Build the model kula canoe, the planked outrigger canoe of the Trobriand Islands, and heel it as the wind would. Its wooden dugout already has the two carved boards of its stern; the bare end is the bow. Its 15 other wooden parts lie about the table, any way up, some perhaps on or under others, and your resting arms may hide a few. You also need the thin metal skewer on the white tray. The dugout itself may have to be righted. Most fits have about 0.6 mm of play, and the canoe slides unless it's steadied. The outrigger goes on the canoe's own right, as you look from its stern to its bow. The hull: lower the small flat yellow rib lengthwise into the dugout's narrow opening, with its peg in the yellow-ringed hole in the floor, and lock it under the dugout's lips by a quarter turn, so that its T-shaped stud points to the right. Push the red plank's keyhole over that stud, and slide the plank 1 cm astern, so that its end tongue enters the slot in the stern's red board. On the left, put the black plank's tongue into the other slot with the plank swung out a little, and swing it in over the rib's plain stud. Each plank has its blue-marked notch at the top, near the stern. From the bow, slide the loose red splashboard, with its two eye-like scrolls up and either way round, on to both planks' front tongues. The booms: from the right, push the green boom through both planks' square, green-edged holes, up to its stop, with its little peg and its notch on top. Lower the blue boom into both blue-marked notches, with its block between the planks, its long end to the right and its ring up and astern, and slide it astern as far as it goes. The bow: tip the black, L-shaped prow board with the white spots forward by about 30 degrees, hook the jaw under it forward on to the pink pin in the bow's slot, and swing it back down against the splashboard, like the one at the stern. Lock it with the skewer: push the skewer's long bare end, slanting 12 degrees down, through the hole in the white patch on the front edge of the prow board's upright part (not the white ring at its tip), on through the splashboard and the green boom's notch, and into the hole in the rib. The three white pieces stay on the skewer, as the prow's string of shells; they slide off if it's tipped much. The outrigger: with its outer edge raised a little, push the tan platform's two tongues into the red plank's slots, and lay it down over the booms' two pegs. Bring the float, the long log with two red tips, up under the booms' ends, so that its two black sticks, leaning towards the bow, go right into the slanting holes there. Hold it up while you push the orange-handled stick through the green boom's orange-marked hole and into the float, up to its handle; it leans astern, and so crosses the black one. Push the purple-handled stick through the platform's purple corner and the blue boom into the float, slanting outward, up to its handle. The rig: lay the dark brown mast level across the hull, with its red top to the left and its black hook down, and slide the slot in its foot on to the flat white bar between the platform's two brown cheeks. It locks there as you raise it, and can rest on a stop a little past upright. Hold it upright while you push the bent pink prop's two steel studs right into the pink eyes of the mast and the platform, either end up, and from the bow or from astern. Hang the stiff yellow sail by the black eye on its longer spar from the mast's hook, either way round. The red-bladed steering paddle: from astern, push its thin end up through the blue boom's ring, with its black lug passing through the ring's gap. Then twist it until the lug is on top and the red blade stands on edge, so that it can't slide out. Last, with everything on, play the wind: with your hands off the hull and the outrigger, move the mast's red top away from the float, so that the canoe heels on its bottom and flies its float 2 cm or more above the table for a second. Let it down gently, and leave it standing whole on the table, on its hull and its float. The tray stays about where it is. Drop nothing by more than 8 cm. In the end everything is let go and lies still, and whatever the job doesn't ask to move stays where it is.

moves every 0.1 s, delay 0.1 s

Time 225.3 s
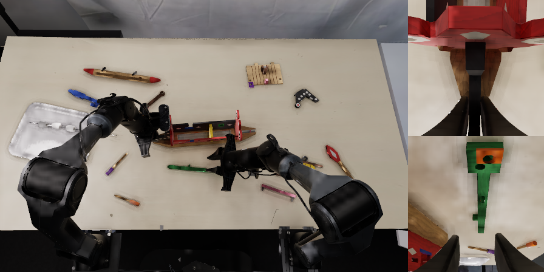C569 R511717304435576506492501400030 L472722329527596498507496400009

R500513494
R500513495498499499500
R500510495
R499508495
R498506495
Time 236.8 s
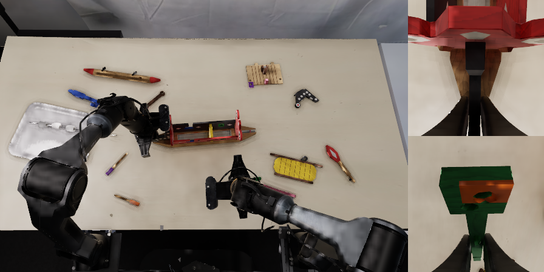C569 R532710290505594534486467593010 L472722329527596498507496400009

R503507506506478489490
R502507505506478489490
R502507505505478489490
R501507505505478489490
R500507504505478489490
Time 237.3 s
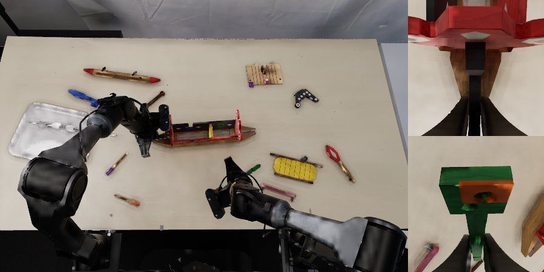C569 R532711292506590544453464581010 L472722329527596498507496400009

R499506504505478489490
R499506504505478489490
R499506503505478489490
R498506503505478489490
R497506502504478488490
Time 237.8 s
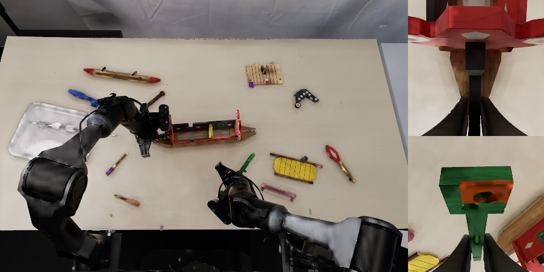C569 R531712294504585552426467559010 L472722329527596498507496400009

R497506502504478488490
R497505501504479489490
R497505500504479489490
R497506500504481490490
R496506500503482490490
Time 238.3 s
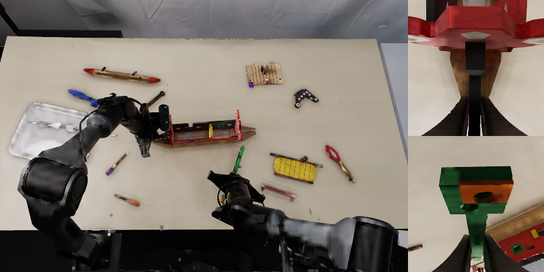C569 R528712295499581558408476531010 L472722329527596498507496400009

R496506499503482490490
R496506499503482490490
R497506498503483490490
R496506498503483490490
R496506497503483490490
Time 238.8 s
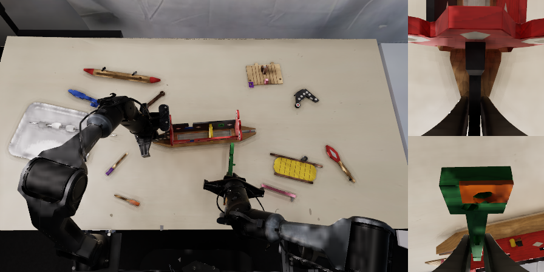C569 R525713295494578562401487506010 L472722329527596498507496400009

R496506497503483490490
R499506498501488493490
R501506498500494496490
R502506498499498497490
R503506499
